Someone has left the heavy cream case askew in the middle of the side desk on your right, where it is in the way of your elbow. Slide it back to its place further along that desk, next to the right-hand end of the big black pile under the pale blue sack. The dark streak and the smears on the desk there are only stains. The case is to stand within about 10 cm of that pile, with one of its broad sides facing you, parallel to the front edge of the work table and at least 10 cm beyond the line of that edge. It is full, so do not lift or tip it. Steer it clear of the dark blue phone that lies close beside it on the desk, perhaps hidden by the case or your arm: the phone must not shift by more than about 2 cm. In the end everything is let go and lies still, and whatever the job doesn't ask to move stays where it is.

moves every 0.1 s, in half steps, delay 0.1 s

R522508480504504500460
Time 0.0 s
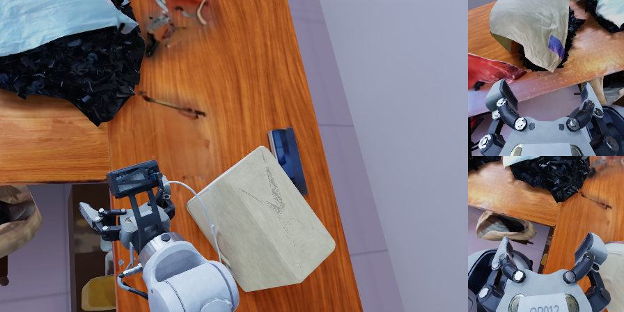C557 R522676311463556574590502543127e533664191 L349664305506559581600503491126e369656187

R543516461508510501460
R537518465502508500460
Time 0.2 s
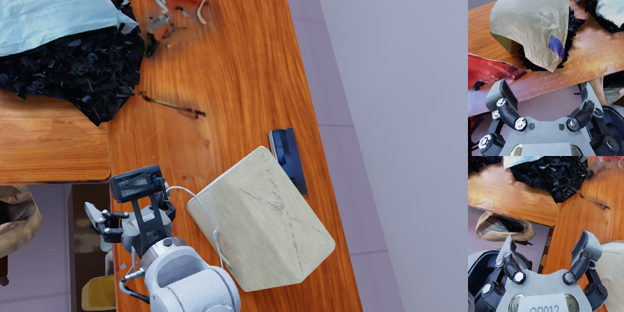C557 R524676309464553576591502542105e532663189 L349664305506559581600503491126e369656187

R537516465504508500473
R546516460508510501485
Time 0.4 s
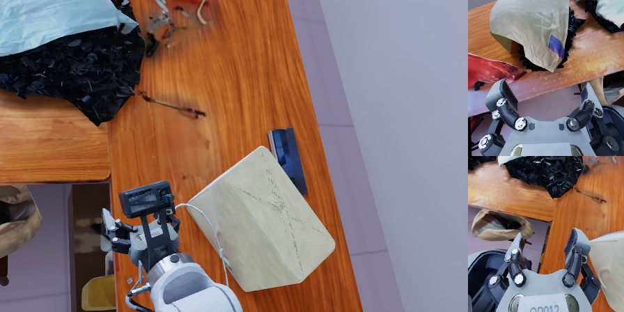C557 R528678306466552578592501540079e529661183 L349664305506559581600503491126e369656187

R554526450506512500495
R554524450506512500500
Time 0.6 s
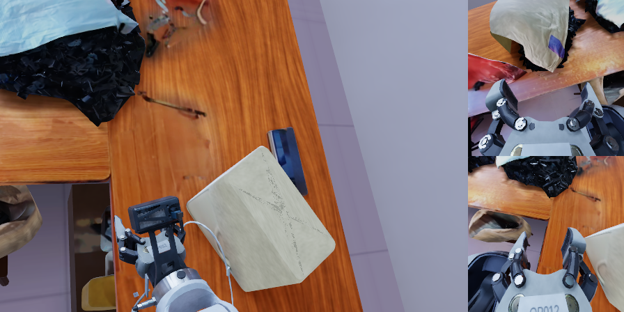C557 R532679302468549581593500537069e525659179 L349664305506559581600503491126e369656187

R556524449506512502500e488460449
R558526449506512502500e500456448
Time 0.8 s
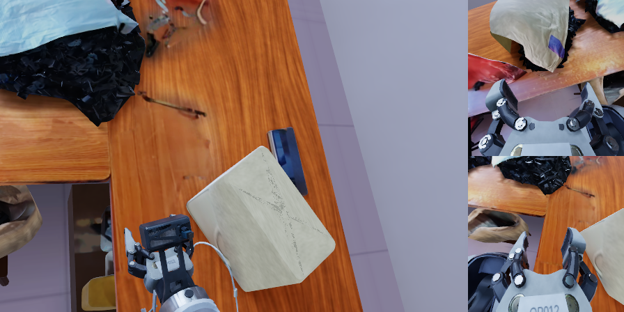C557 R537681297471546584594500533069e522656174 L349664305506559581600503491126e369656187

R539524463500508500500
R539522465502508500500
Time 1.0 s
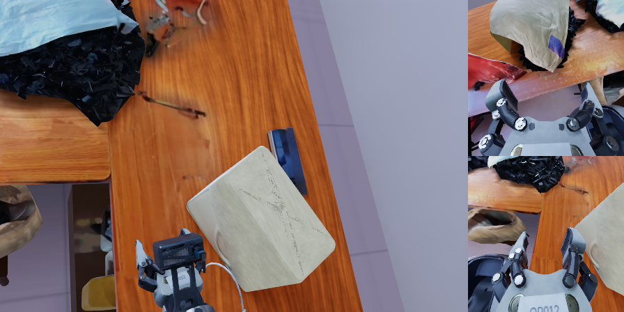C557 R542683293474544586596500530069e522652170 L349664305506559581600503491126e369656187

R548516460508510501500e501466468
R560526449506512500500e509458463
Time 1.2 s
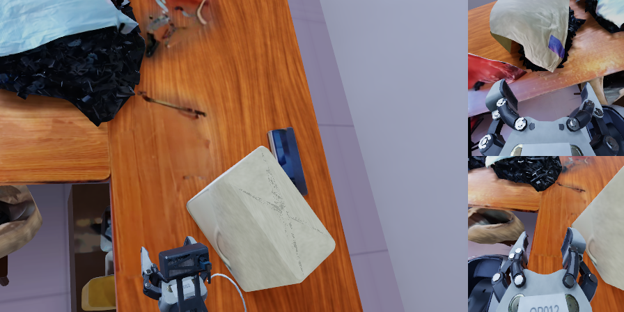C557 R547684289477540589597499526069e522649167 L349664305506559581600503491126e369656187

R539522463502506500500
R539520467502508500500
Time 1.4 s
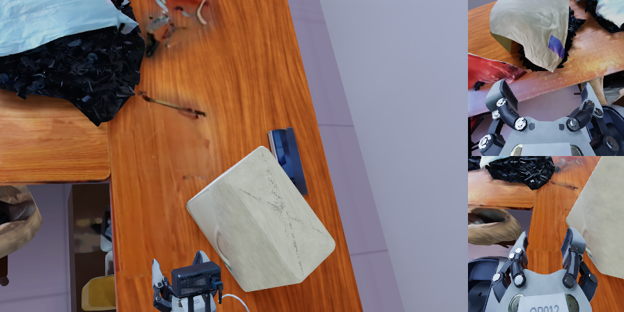C557 R552686285479539590597499523069e522647164 L349664305506559581600503491126e369656187

R549518462506510500500e514470479
R562526453506512500500e524462474
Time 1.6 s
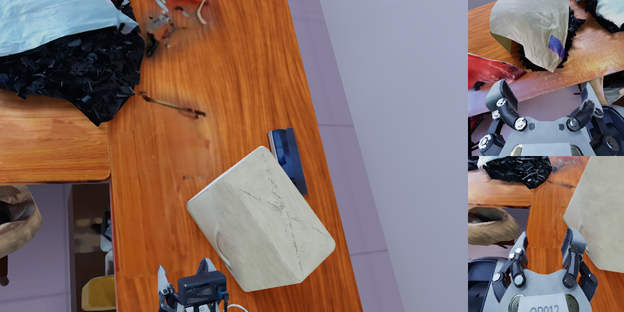C557 R556687282482535592598499520069e523644163 L349664305506559581600503491126e369656187

R539522465502506500500
R537520469502506500500
